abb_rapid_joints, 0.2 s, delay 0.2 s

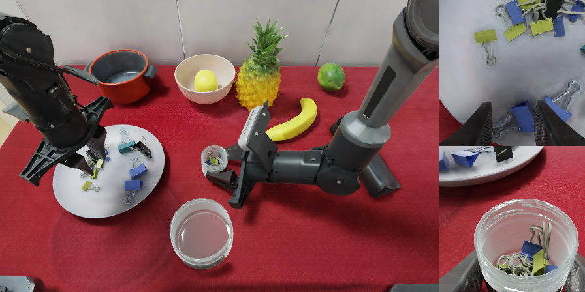R joints 29 131 -34 -41 -64 -3, 266 -8 26, 30 85 -44, 94 -34 -1, 51. L joints -22 93 -44 0 44 -91, 228 207 94, 1 1 -100, 92 -39 0, 27. Camera -2 -22 458, 59 2 -81, 2 -100 -1
T_ROB_R: MoveAbsJ [29.0,130.7,-33.9,-41.3,-64.2,-2.8], vmax, fine, tool0;
T_ROB_R: g_MoveTo 50.8;
T_ROB_L: MoveAbsJ [-21.9,93.0,-43.8,-0.2,44.4,-90.6], vmax, fine, tool0;
T_ROB_L: g_MoveTo 27.0;

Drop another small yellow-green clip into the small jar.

T_ROB_R: g_MoveTo 46.9;
T_ROB_L: MoveAbsJ [-19.2,92.5,-40.5,3.0,43.6,-90.9], vmax, fine, tool0;
T_ROB_L: g_MoveTo 26.7;
